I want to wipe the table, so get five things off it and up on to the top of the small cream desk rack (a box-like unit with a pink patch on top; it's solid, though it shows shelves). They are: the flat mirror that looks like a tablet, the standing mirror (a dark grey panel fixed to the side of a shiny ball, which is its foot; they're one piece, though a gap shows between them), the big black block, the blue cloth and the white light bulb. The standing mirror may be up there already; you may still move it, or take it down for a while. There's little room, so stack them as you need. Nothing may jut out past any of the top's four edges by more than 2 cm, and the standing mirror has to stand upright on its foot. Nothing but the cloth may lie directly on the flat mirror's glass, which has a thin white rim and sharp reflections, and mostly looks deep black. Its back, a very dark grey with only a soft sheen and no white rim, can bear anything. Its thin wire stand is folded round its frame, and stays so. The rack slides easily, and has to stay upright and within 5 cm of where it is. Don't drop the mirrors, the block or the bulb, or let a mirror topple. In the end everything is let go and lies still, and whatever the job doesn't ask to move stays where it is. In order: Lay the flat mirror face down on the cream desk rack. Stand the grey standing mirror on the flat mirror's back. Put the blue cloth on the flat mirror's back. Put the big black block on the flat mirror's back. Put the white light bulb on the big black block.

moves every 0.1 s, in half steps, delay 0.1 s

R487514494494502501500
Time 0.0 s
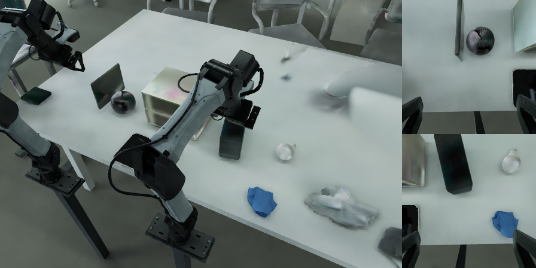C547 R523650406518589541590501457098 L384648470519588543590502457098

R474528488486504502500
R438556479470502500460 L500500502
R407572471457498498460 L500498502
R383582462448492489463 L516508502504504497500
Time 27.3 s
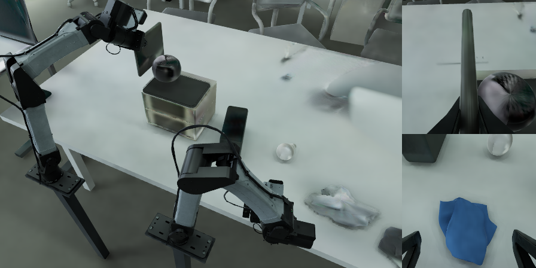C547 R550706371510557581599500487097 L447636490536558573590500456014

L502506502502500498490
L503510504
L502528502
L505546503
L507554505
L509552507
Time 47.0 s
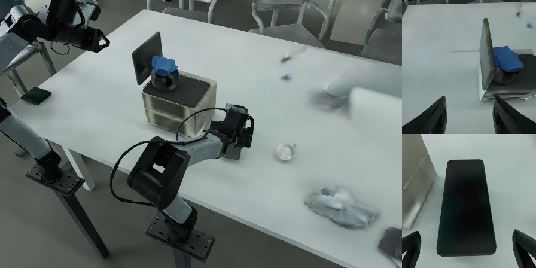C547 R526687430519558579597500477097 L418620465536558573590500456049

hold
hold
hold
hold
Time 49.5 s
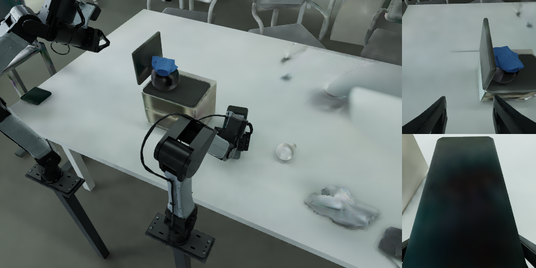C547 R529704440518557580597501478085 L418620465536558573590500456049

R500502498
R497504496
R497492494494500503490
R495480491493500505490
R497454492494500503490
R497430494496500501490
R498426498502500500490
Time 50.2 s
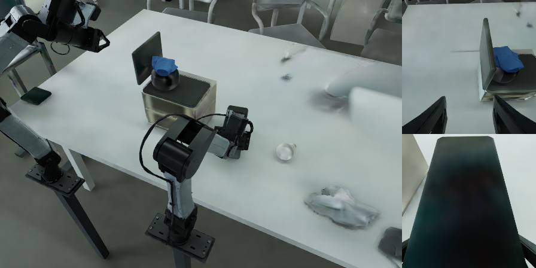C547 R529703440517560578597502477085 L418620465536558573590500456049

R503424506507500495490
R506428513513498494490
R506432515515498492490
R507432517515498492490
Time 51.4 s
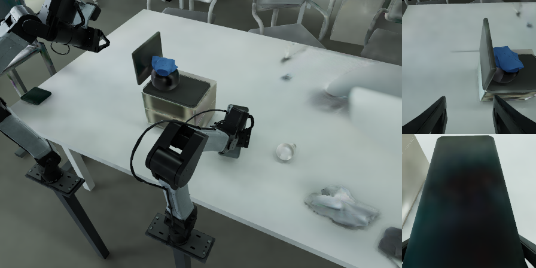C547 R528697438518563576597502476085 L418620465536558573590500456049

R504478514511496494490
R502486512510498497490
R503490510508498497490
R503494506
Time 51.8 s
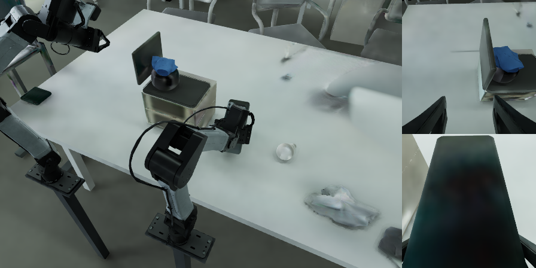C547 R529694440518560578597501477085 L418620465536558573590500456049

hold
R500504498
R499508496
R499508496
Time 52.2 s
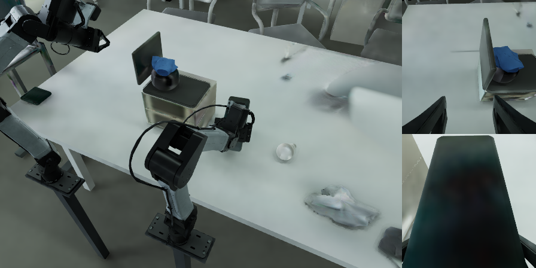C547 R529693441518557580597501477085 L418620465536558573590500456049

R499508496
R499508496
R499508496
R499508496
R497508496
R497498492492504503490
R494486489489508506490
R493442491489516506490
R494396499490522503490
R486350514498528500490
R481332521500532498490
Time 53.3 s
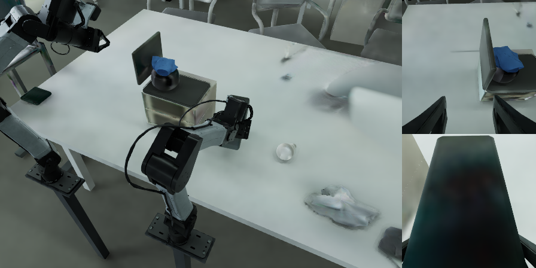C547 R527682442521560577596501473085 L418620465536558573590500456049

R465344521496532501490
R456368518490532503490
R442396518486532504490
R435418526484530504490
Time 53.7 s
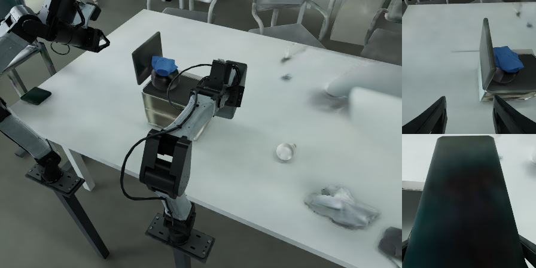C547 R518654450526554580595502468085 L418620465536558573590500456049

R432450536482528503490
R435474542482526503490
R445502536482526501490
R452514533486526498490
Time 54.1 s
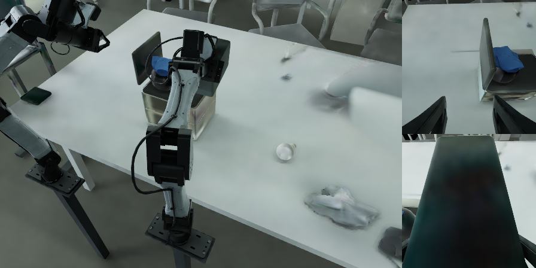C547 R502640459526554580594504466085 L418620465536558573590500456049

R469530523487524496490
R482538515491524493490
R503538506491522493490
R516536500491522491490
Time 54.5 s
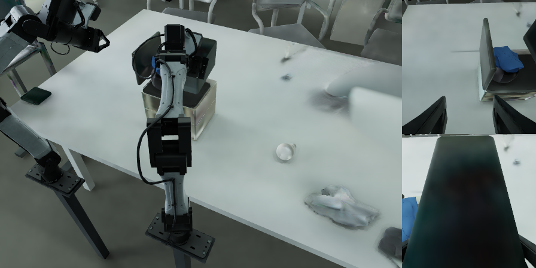C547 R490642464526557578594506465085 L418620465536558573590500456049

R524536499491520491490
R524536501490518489490
R522536501490516489490
R520532501491516491490
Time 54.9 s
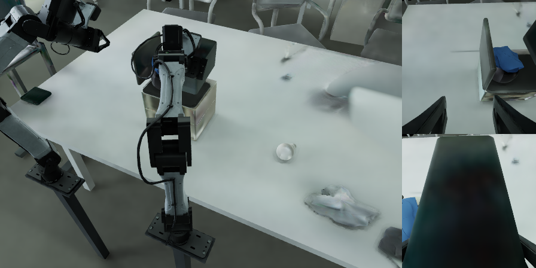C547 R491642464527557578593506463085 L418620465536558573590500456049

R520530501493516491490
R520528501493516491490
R520528501493514491490
R516518500495512493490
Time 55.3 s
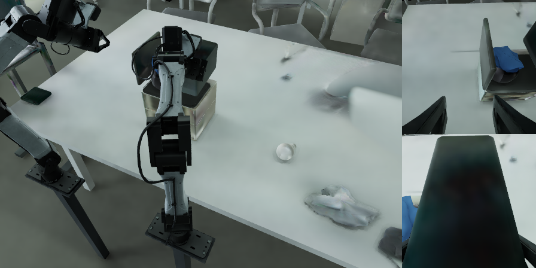C547 R492645464530558575592503461085 L418620465536558573590500456049

R514508498497510494490
R510498497499506496490
R506494497
R504496497
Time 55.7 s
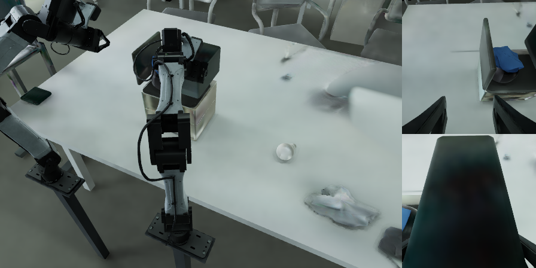C547 R493647464534558573590501457085 L418620465536558573590500456049

R502496498
hold
hold
R500496498
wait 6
R496502503502500500490
R493506505
R489524508
R483540510504500499490
R483556510
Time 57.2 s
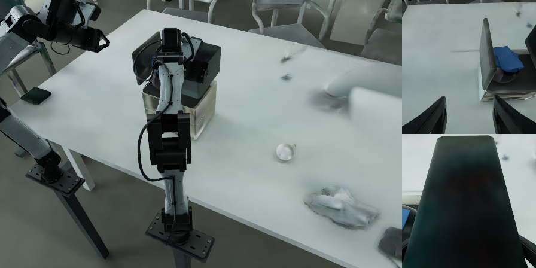C547 R493648465535558573590500457085 L418620465536558573590500456049

R487560506
R493540505506502501490
R499518504508504501490
R500506502508502501490
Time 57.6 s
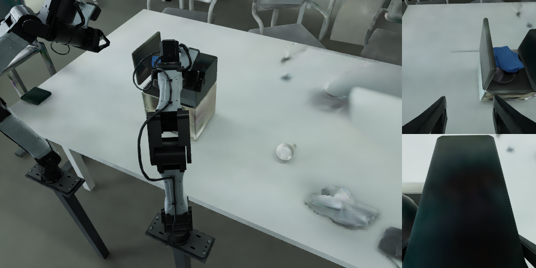C547 R491658465534560572591499458085 L418620465536558573590500456049

R500506498506502499490
R499506496
R499504496
R499504494504502499514
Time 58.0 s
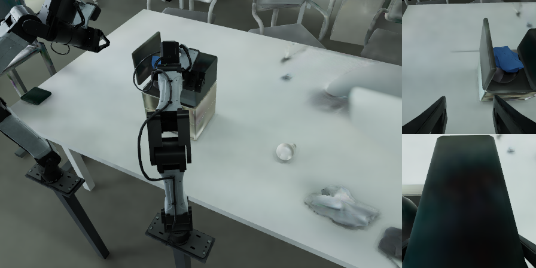C547 R491658466534559573591500458085 L418620465536558573590500456049

R499504494502502500514
R499504494502502500513
R496528484490500499500
R495548480482498501500
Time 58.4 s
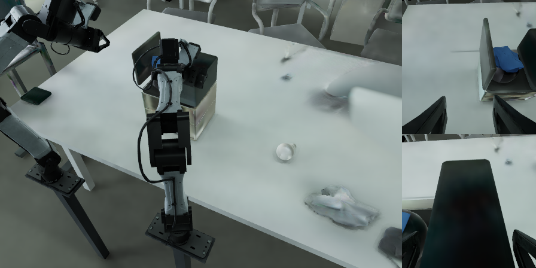C547 R492651467536551578590504456097 L418620465536558573590500456049

R495554482480498501500
R498544486482498501500
R496530488486498502500
R497524492488498502500
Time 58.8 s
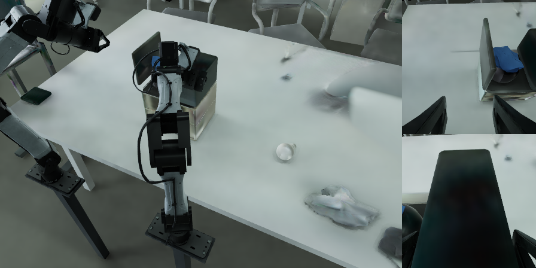C547 R491655466536554576590502456097 L418620465536558573590500456049

R497520494492498501500
R496514499494498501500
R496510501
R496508503
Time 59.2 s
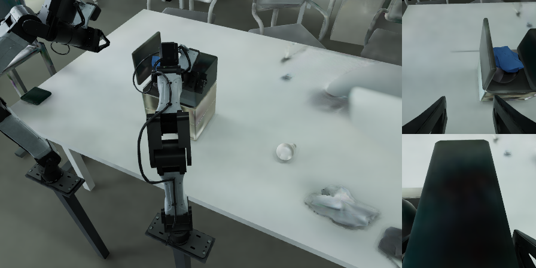C547 R491657465536557574590500456097 L418620465536558573590500456049

R497506505
R497504505
R499504504
R499504504
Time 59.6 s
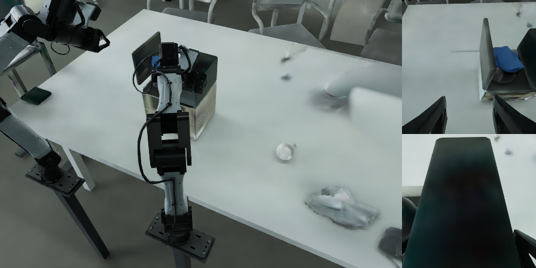C547 R491658465535558574590500457097 L418620465536558573590500456049

R501504504
R501502504
hold
hold
R500496502
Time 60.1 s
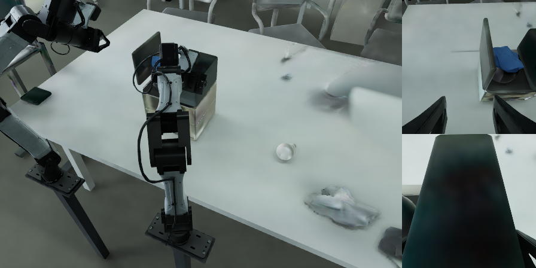C547 R491658465535558573590500457097 L418620465536558573590500456049

R500496502
R500496502
R500496502
R499490492500500500500
R495484482498500500500
R489462465496502499500
R484438448
R486406433
R496386420508506499500
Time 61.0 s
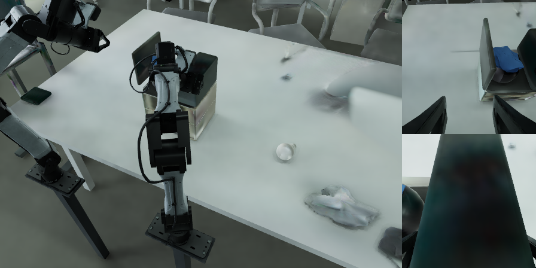C547 R488658462533562571591498459097 L418620465536558573590500456049

R524394402512508498500
R550414388512508498500
R590464384510512497492
R621514387504514497492
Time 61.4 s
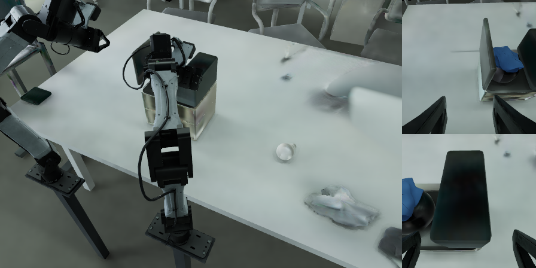C547 R491642448534557575590503457095 L418620465536558573590500456049

R636552406499512496500
R631554430503508495500
R628548449511504494500
R626544460515502492500
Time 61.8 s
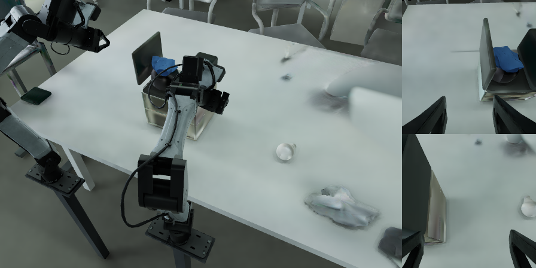C547 R512655433542562566584501446090 L418620465536558573590500456049

R627542471517502490500
R628542479518502487500
R632544489518504485500
R635556497516506486500
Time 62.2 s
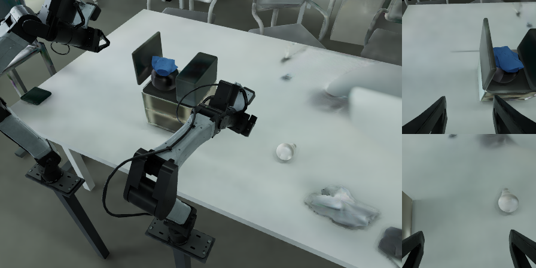C547 R538670424550561562577502436090 L418620465536558573590500456049

R636568503512506486500
R636570505512508484500
R633572509512508482500
R627574514512510482500
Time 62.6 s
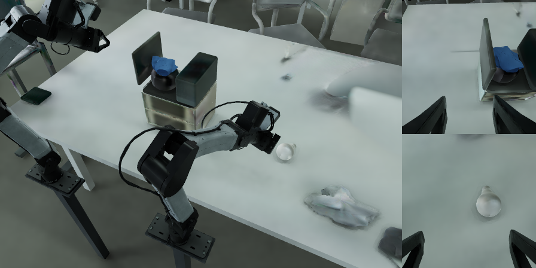C547 R557686422554562557572502431090 L418620465536558573590500456049

R603568515508508487500
R583560516506506489500
R555516514508502487500
R540480514510500484500
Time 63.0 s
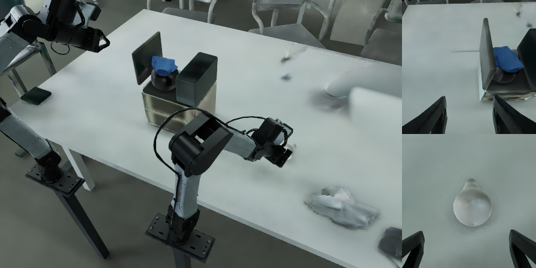C547 R569705422555565552568502426090 L418620465536558573590500456049

R532454512512498482500
R528456510510498484500
R525460506508498487500
R525462504508498489500
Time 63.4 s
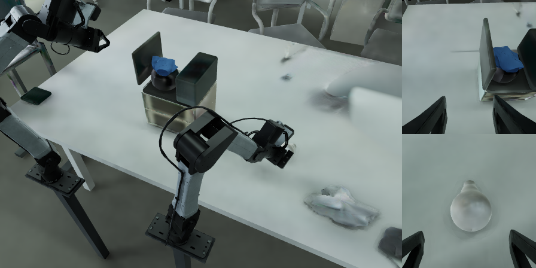C547 R571705423557563553568501426090 L418620465536558573590500456049

R521466505506500489500
R513476504505500493500
R503486504
R500492502
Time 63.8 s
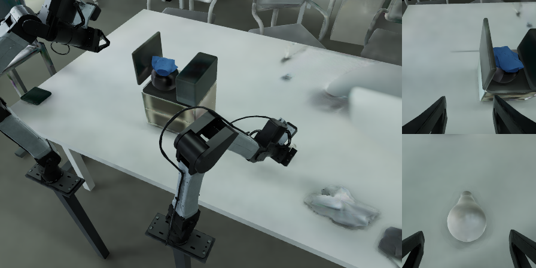C547 R574702424559559555568500427090 L418620465536558573590500456049

R500492500
R500494500
R500494500
R500494500
R500494500
R500494500
R498496500
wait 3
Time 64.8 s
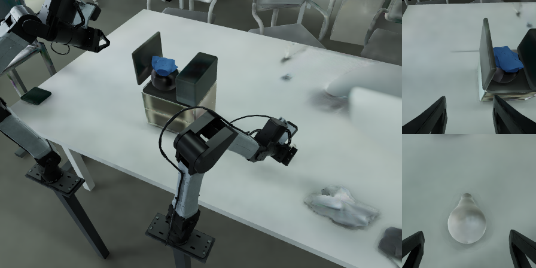C547 R574701424560558555568500427090 L418620465536558573590500456049

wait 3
R505508503502500498500
R511514508
R521536519
R528560528
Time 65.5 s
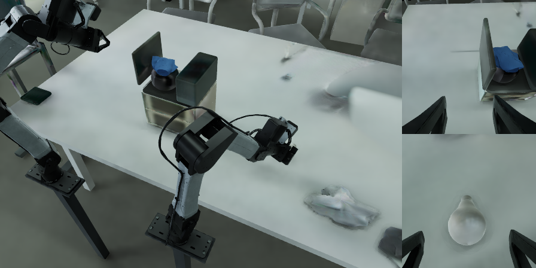C547 R575700425561556556568500427090 L418620465536558573590500456049

R535588531
R533600530
R526584525
R524566523500500500500
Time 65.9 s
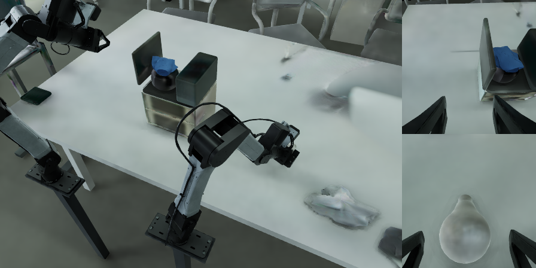C547 R579711428560558556568500427090 L418620465536558573590500456049

R516544516
R510534513
R503532506
R501534504
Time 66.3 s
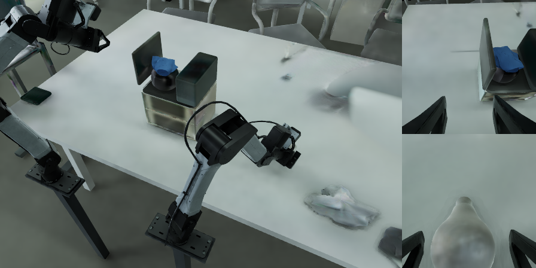C547 R582714430561556556568500427090 L418620465536558573590500456049

R498536502
R498538502
R496538503497500505500
R496532501497500505500
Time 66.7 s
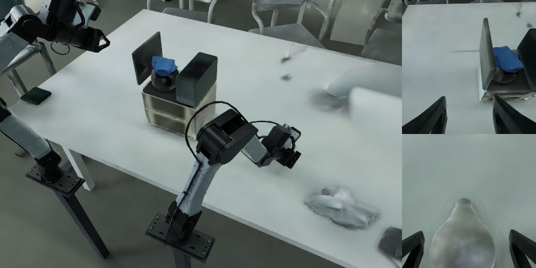C547 R582715430561556556568500427090 L418620465536558573590500456049

R496516501498500502495
R498504502500500500495
R498500502500500500492
R498502502498500500492
